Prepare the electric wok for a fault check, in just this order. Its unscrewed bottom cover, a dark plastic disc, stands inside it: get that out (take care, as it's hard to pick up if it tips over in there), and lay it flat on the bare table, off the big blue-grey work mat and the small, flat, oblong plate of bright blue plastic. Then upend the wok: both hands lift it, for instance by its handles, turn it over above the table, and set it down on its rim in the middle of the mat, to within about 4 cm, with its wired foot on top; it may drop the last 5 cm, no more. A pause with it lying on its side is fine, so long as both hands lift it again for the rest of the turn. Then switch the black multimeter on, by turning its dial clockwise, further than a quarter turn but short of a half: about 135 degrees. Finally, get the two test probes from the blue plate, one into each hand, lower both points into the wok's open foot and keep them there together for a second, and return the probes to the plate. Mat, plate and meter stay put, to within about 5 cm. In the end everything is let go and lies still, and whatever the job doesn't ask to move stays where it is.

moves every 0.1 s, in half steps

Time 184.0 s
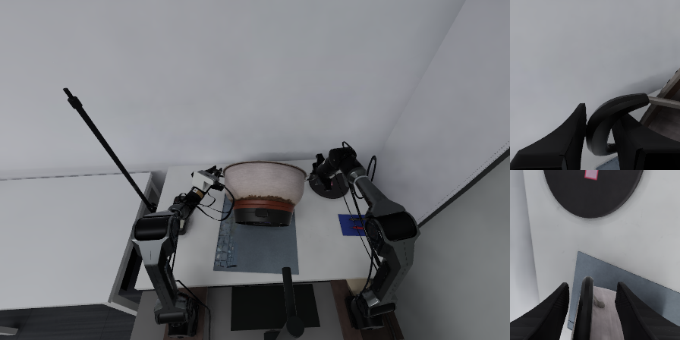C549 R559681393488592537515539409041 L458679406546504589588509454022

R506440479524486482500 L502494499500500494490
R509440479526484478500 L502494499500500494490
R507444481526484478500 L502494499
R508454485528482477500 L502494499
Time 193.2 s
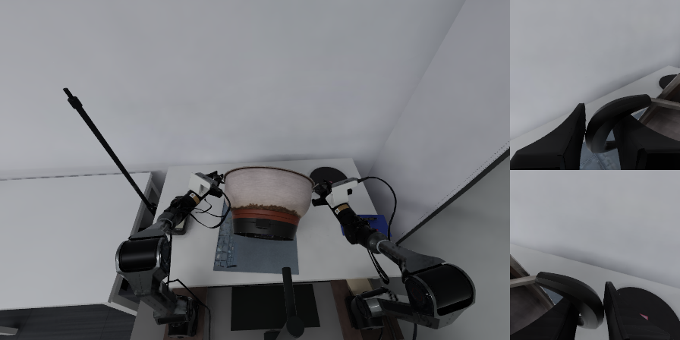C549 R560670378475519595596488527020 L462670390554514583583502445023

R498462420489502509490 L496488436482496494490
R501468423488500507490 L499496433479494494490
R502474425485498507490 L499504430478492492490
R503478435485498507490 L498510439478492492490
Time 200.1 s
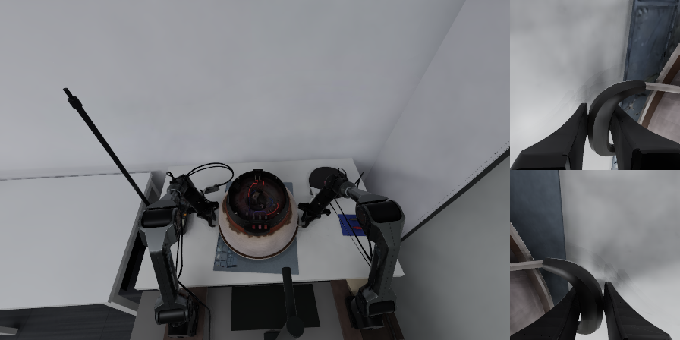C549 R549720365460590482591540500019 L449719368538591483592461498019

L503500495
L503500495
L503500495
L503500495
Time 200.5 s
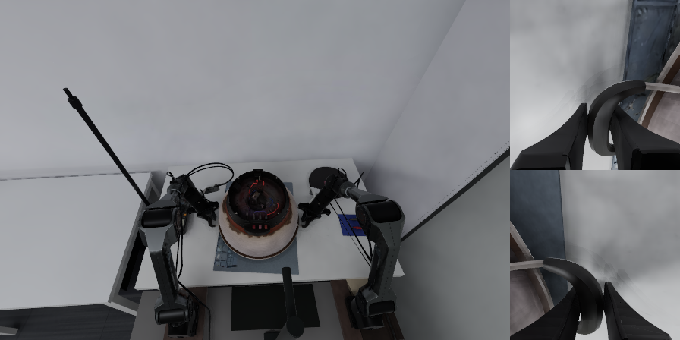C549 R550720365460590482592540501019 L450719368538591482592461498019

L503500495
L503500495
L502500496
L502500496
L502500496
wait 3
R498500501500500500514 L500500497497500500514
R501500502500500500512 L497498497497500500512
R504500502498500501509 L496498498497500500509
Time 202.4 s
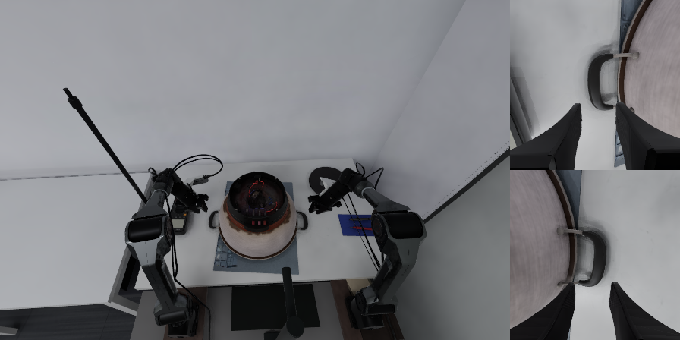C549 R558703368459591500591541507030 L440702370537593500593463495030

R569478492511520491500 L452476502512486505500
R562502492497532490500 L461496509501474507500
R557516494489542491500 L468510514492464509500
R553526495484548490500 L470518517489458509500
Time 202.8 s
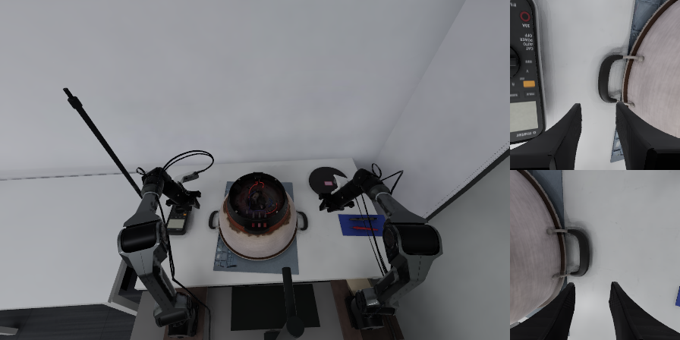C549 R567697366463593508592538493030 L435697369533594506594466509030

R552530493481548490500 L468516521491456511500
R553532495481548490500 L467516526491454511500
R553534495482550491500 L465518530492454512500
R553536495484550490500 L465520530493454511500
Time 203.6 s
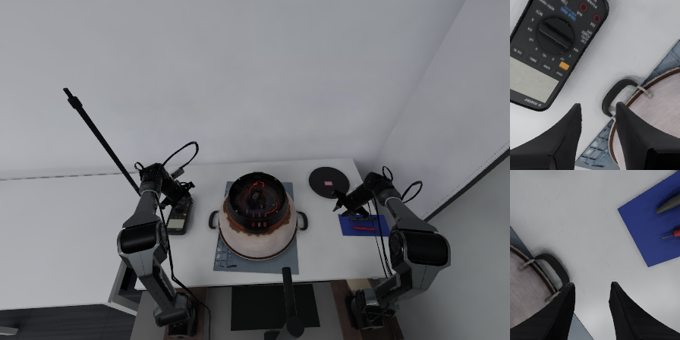C549 R580698362475596511576527441030 L428693371521597508577478559030

R556542495484548490500 L459536535493454511500
R556542495484548490500 L457538536495454512500
R556544495484548490500 L457540536495456512500
R556544495485548489500 L457540536495456512500
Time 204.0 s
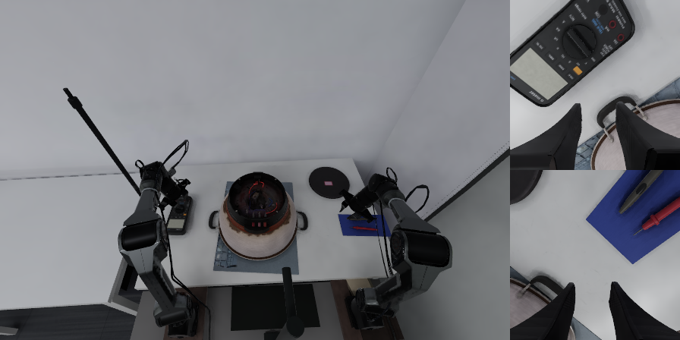C549 R586699361480597510559520422030 L424694373516598507559485579030

R556546495485548489500 L457542536498456513500
R555548493485548489500 L457542533498456513500
R556550492484548487500 L456542535498456513500
R556552492483548489500 L454542539499456514500
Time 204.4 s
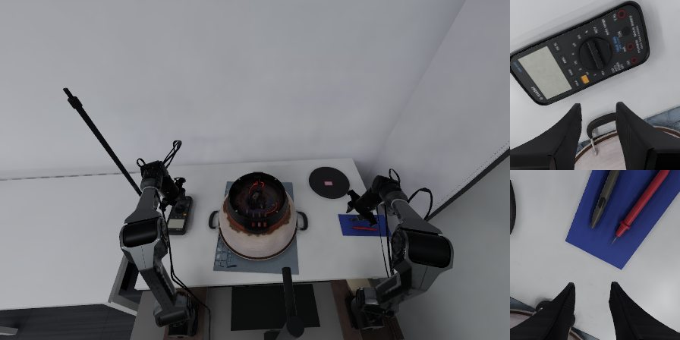C549 R592701360485598510539515409030 L421695374511599506540490591030

R556554492483548489500 L456544537499456514500
R558556491483546489500 L456544535500456516500
R555556490483544489500 L456544535500460516500
R543552492487530490500 L462540535502474514500
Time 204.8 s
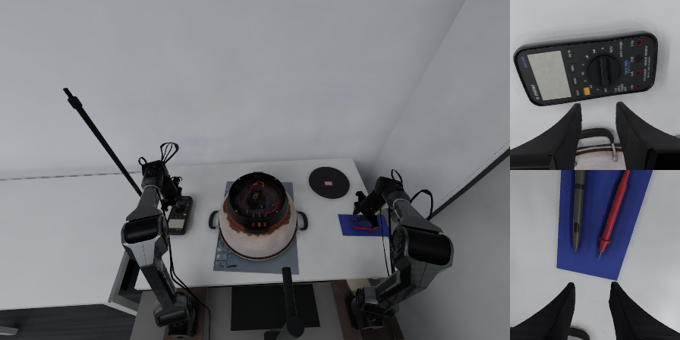C549 R599703359492599507511508401030 L417698375505600504511495599030

R539552493487526490500 L467536533503486513500
R538552492488522492500 L472534529505492512500
R538552492487522490500 L474534528505496512500
R538550492487520490500 L475534529505496512500
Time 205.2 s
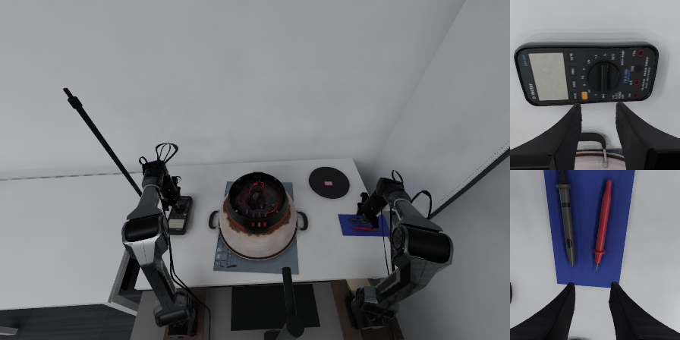C549 R602705358495600506497506400030 L416698376504600504503496600030

R530548493488512492500 L475534529505500512500
R530546493489510493500 L476534531506502510500
R530546493489512493500 L478532529506506510500
R532548491488514492500 L478532529506506510500
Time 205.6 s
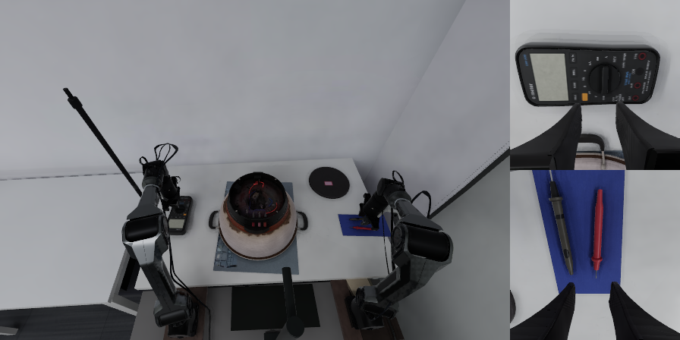C549 R604706358496600505489504401030 L415699376503600503501497600030

R528546492488510492500 L478532529506506510500
R523544493489504493500 L480526530508506509500
R519540495490500495500 L486514530511504507500
R519540495490498495500 L492504528512504505500
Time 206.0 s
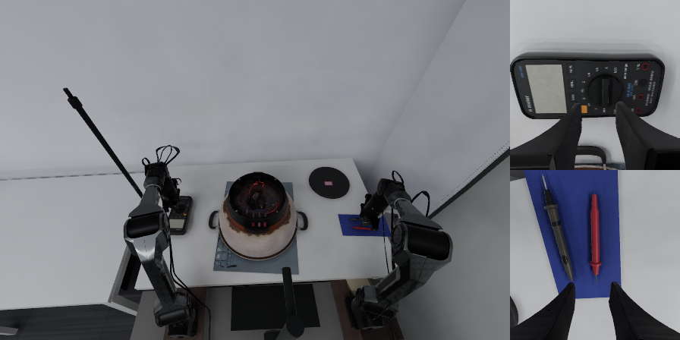C549 R605706358497600504485503401030 L413703377501600502502498600030

R519540495490496495500 L495500522511502504500
R519540495490498495500 L498498513507502502500
R515532496492498496500 L500498506
R509520495495498497500
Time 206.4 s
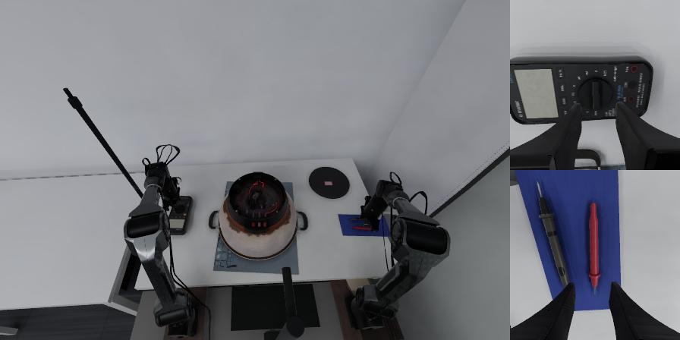C549 R607710357499600501485501401030 L413703379500600505503495600030

R505510496
R500504497
hold
hold
hold
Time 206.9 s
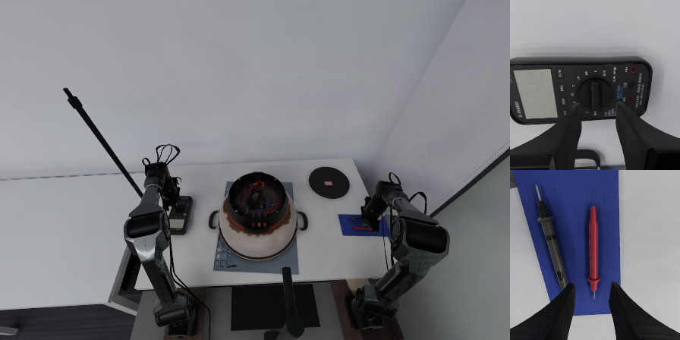C549 R607711357500600500486500401030 L413703379500600505503495600030

L500508500497500500524
L502518499497500500524
L502530499496500498512
L502538499494500500500
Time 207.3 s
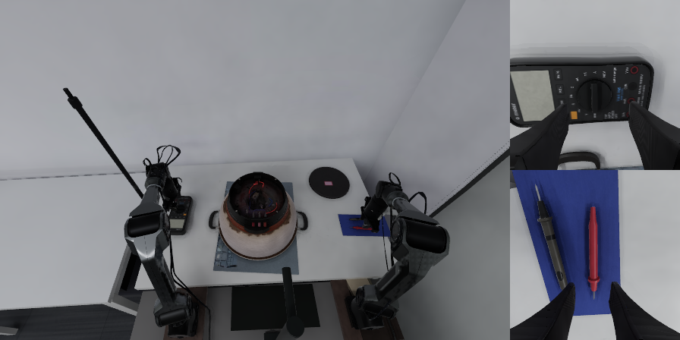C549 R607711357500600500486500401030 L413705379500600505503495600054

L502534499494500500500
L503532497494500500500
L500528497
L500526497494500500500
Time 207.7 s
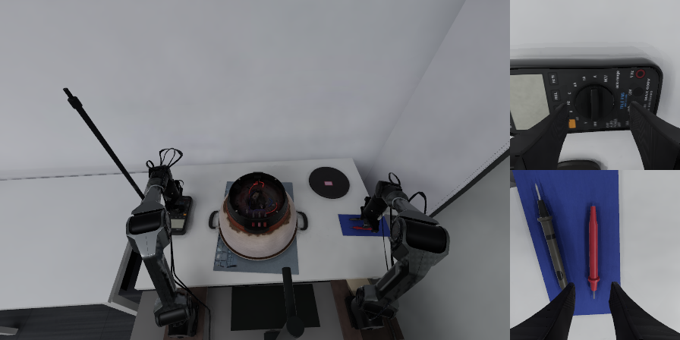C549 R607711357500600500486500401030 L413709379500600503504497600054

L500526494493500498500
L500518494
L500518497
L500518497
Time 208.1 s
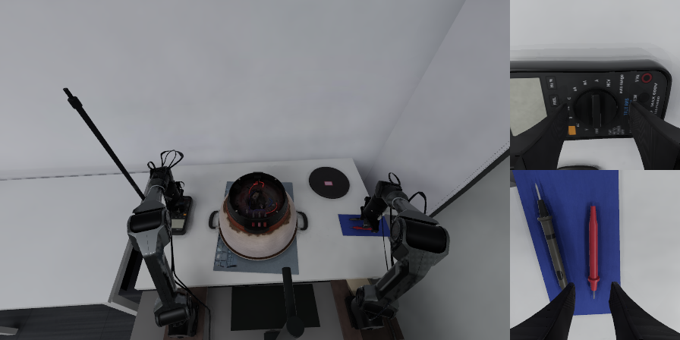C549 R607711357500600500486500401030 L413712379500600501504499600054

L500520497
L500516494
L500512494
L500506494
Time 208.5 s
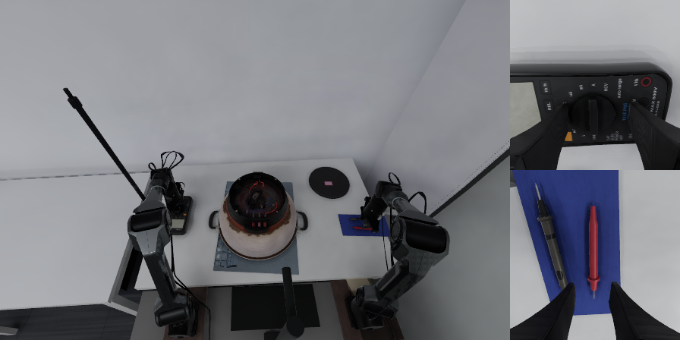C549 R607711357500600500486500401030 L413713380500600502504498600054

L502506493
L502506493
L500506494
L502504496
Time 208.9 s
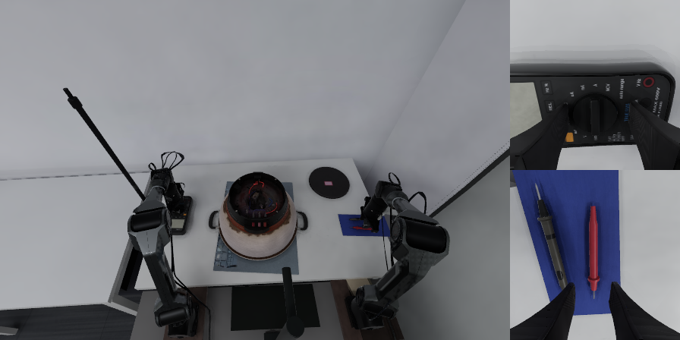C549 R607711357500600500486500401030 L413714379500600501504499600054

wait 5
L502502496
L502502493
L502502493
L502502493
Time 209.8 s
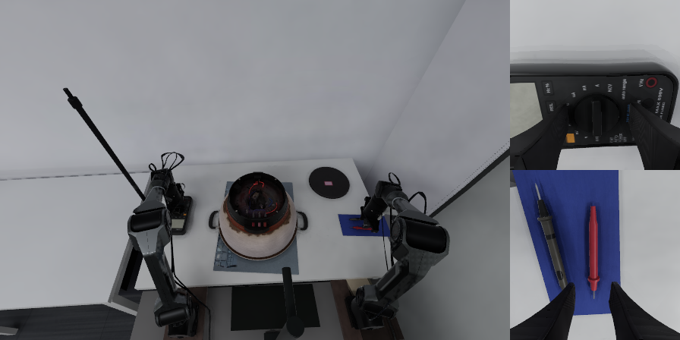C549 R607711357500600500486500401030 L413714379500600502504498600055

L502502493
L502502493
L503502495
L502502496
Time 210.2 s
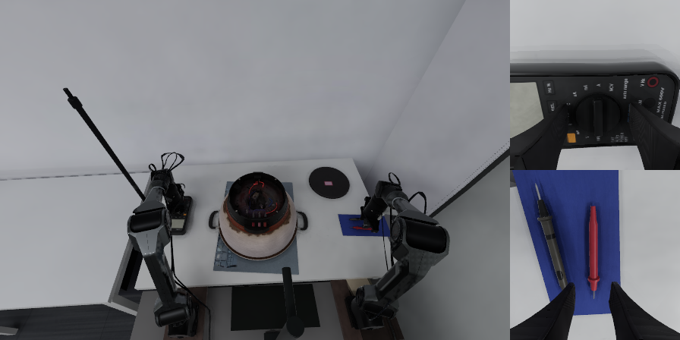C549 R607711357500600500486500401030 L413714379500600502504498600055

hold
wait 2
L500502497497500500460
L500502497497500500460
L500502497497500500460
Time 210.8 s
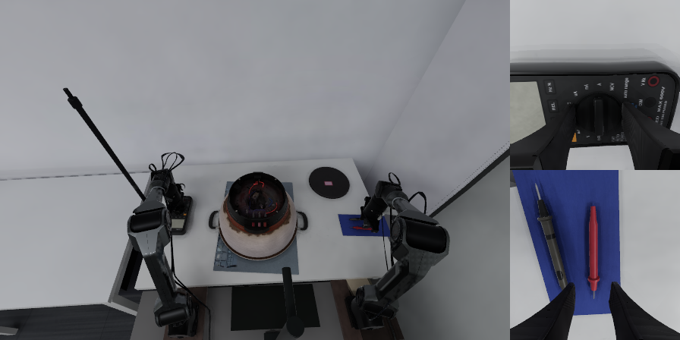C549 R607711357500600500486500401030 L413714379500600502504498600042

L502502499497500500460
L502502499497498500460
hold
hold
L500500497497522500490
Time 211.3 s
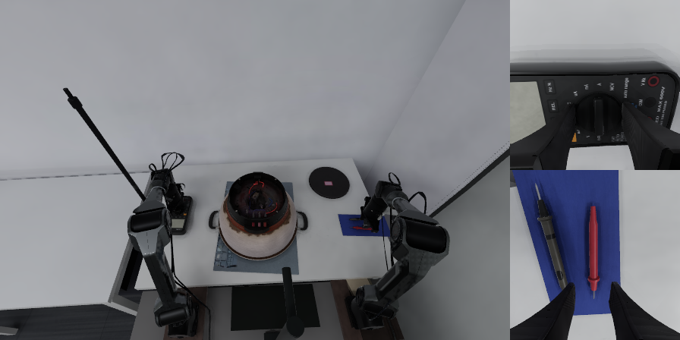C549 R607711357500600500486500401030 L413714379500600501504499600042

L500502497498544501490
L500502497498578501490
L499502498498600501490
L499502498498612504490
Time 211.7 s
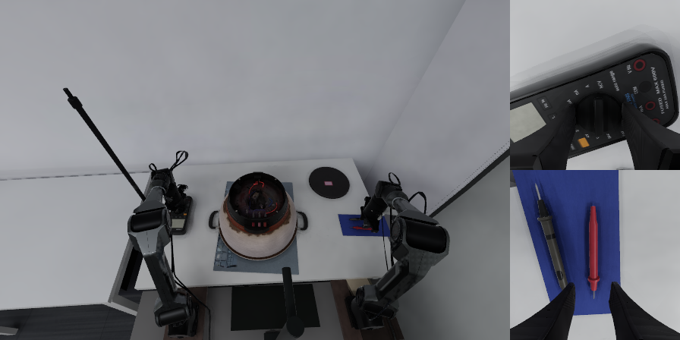C549 R607711357500600500486500401030 L413714379500600501545499589042

L499502498498616504490
L499502498498616504490
L499502498500616503490
L499502498498616501490
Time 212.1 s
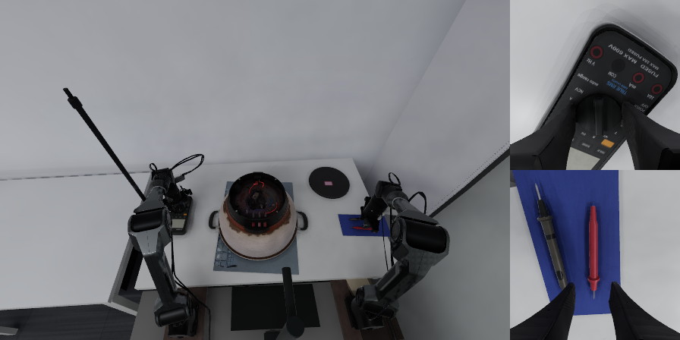C549 R607711357500600500486500401030 L413714379499600500590500544042

L499502498500616503490
L497502500500616503490
L497502500500614503490
L497502500500614503490
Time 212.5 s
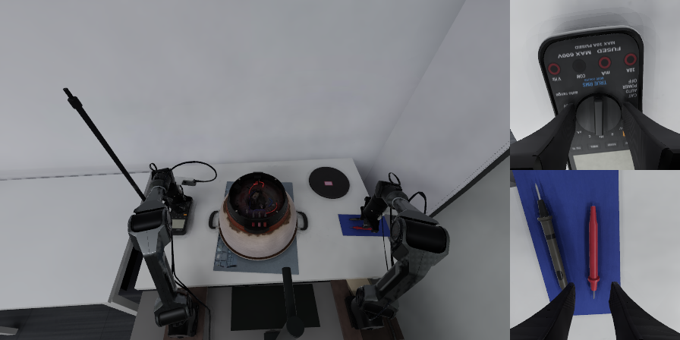C549 R607711357500600500486500401030 L413714378499600500598501480042

L498502501500614503490
L497502503501600502490
L497502503501586502490
L498504504501554502490
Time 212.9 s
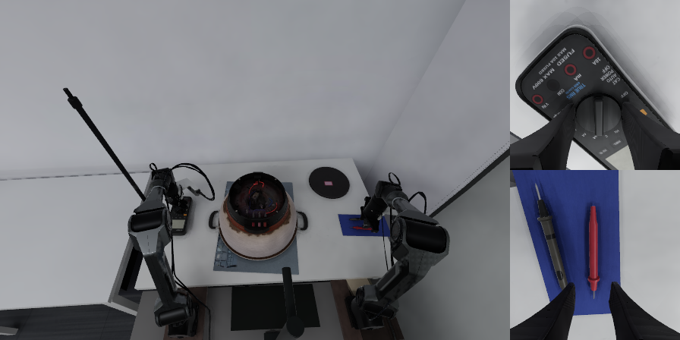C549 R607711357500600500486500401030 L413714378499600499573500432042

L498502504503526500490
L498502504503508500490
L498502504
L498502504
L498502504
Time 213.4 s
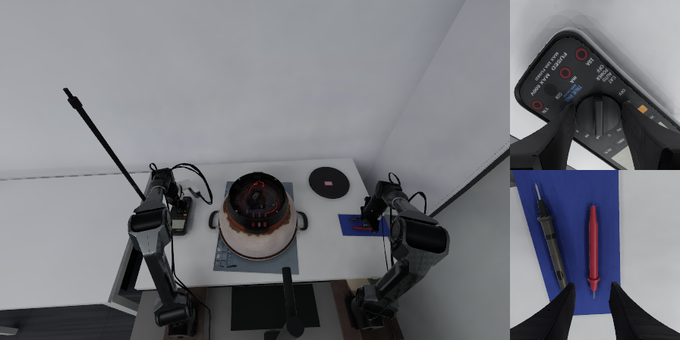C549 R607711357500600500486500401030 L413714378499600499568500427042

L498502504
L498502504
L498502504
L498502504
L498502504
hold
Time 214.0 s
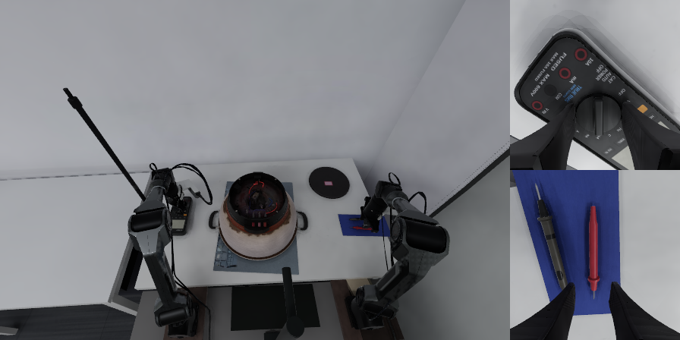C549 R607711357500600500486500401030 L413714378499600499568500427042

R500502500 L498502501502500499514
R501504502 L498502501502500499512
R500514500 L500498500502500499510
R501524502 L502492499
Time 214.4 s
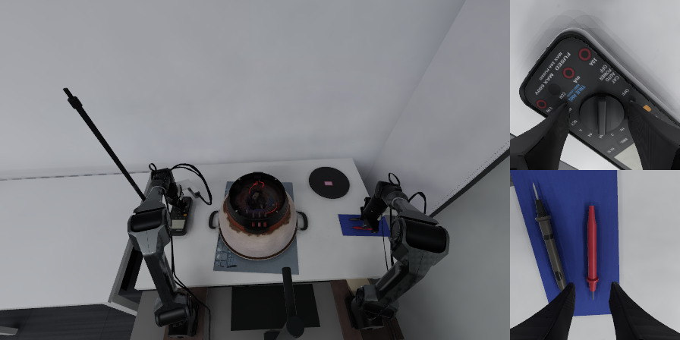C549 R607712357499600500486499401030 L413714379499600501568501426052

R501532502 L502476499502498499500
R501534504500498500500 L502462499503498500500
R501528504 L503458500506500500500
R501524504 L503450500506498500500
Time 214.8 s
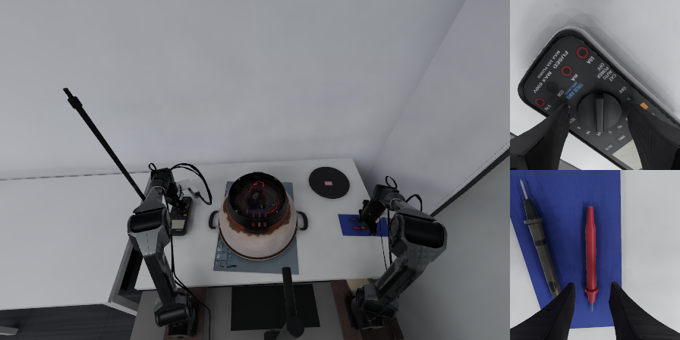C549 R607717357499600499486499401030 L413713378499600500568501426053

R501522504 L500446503508498501500
R501520504 L501448504507498502500
R500518503 L500450506507500502500
R500514503 L501454507507500502500
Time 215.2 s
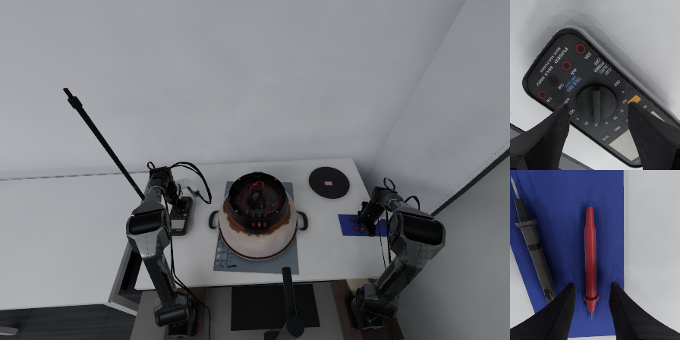C549 R607720357499600499486499401030 L413710377499600501568501426053

R500514503 L499456508508500501500
R503516503500498500500 L498456510508498501500
R501516502 L498458510508498501500
R501512502 L499462508507498502500
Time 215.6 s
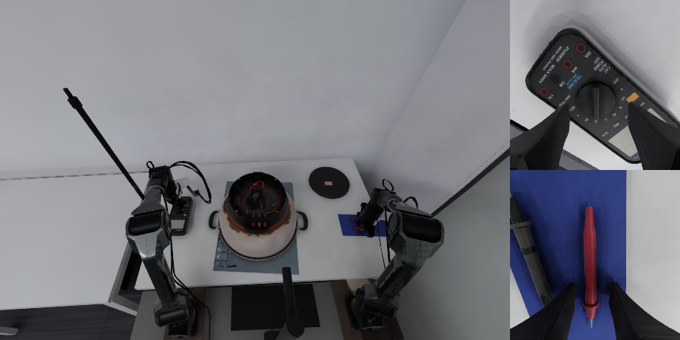C549 R607722357499600499486499401030 L413708377499600501568502426053

R501506502 L501464510507498502500
R503502503 L498466510507498502500
R503502503 L498466510507500502500
L498466510507500502500
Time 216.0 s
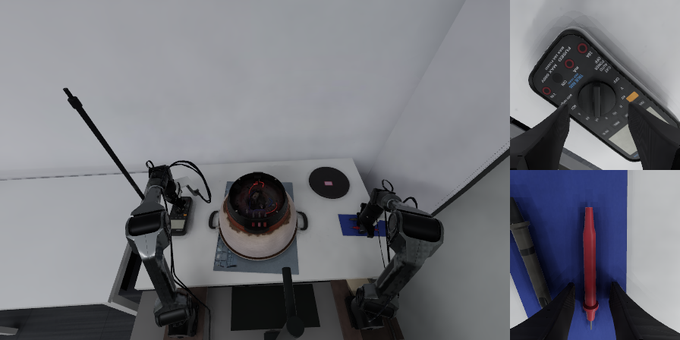C549 R607723357499600499487499401030 L413707378498600502568503426053

L499472508506498500500
L500482506
L498492501
hold
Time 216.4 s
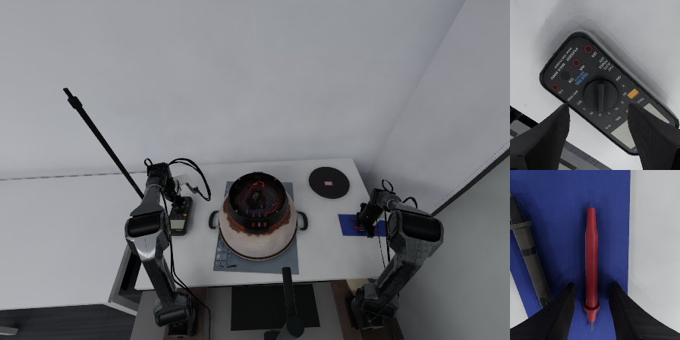C549 R607723357499600499487499401030 L413704378498600504568504427053

hold
hold
hold
R500500500500500500470 L505482496506494495482
R500500500500500500470 L508462491512488493482
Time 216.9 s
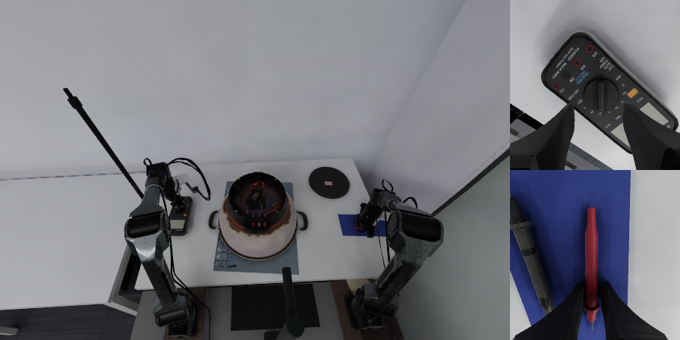C549 R607723357499600499487499401012 L413702378498600506569505428040

R500500500500500500485 L517440483517480486491
R500500500500500500492 L524432479521476482500
R500500500500500500492 L524444482519480482500
R500492500500500500492 L531446481519482482500
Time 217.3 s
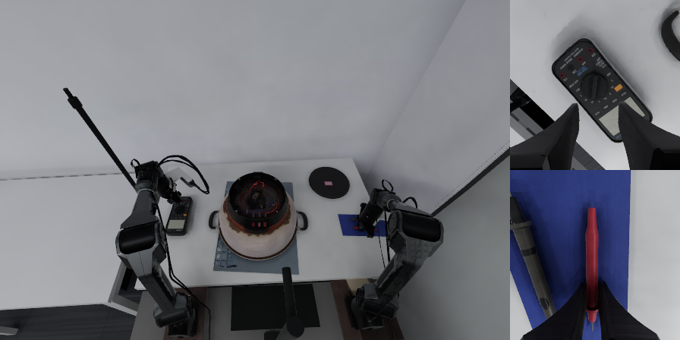C549 R607723357499600499487499401009 L415690375504598518577508437035

R500484500 L537446482519482479500
R500480500 L541448484519482479500
R494454500508494501492 L555434482522482473500
R491426502515488503492 L570424480525482468500
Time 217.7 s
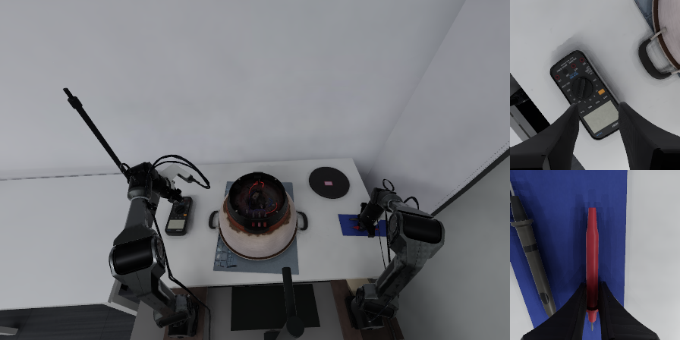C549 R607720357499600501490501401009 L422678371511595530584507446035

R481406503525480502492 L587416479529484463500
R472402500531474505492 L597414481529486460500
R463404500534470506492 L608420485525490455500
R459408498534468506492 L617426487524494454500
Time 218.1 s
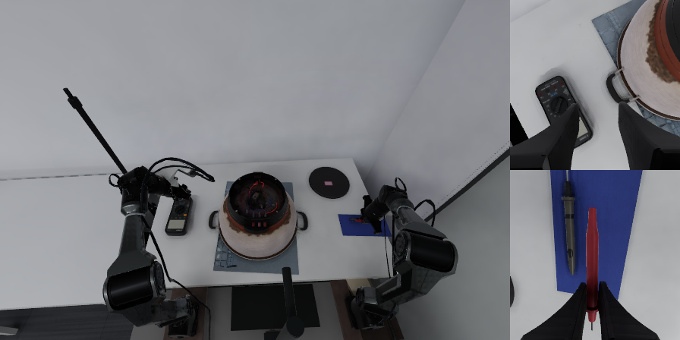C549 R604704357497599517505517402009 L436662365525585546588499453035

R455414499535468504492 L624432492518500450500
R454416502535466502492 L628434494517504449500
R457428505533470501492 L616444501510506453500
R460440508527474501492 L605456506505508456500
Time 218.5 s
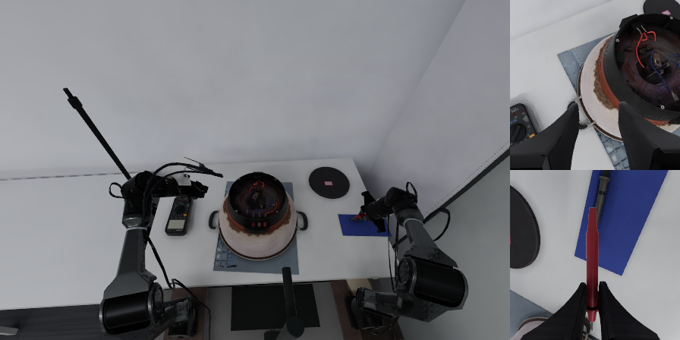C549 R599693356494595530521531407009 L453651361542575552586487450035

R461448509525476502492 L594462509502508459500
R469462510520482502492 L568472516501504467500
R468462511520482502492 L571470516500506466500
R463458513521480500492 L579466517499508464500
